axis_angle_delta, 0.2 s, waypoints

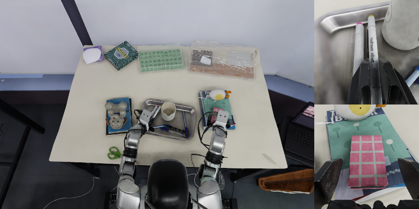R 395 -264 81, 81 -24 -54, -28 -96 1, 74. L 409 78 27, 69 -45 -57, -50 -86 7, 12. Camera -29 23 1052, 45 3 -89, 2 -100 -2

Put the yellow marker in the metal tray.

right position: 0.0 0.0 0.0; rotation: -0.39 -0.84 0.38 0.7; gripper: 7.4
left position: 0.0 0.0 0.0; rotation: -0.73 -0.04 -0.68 0.3; gripper: 1.1
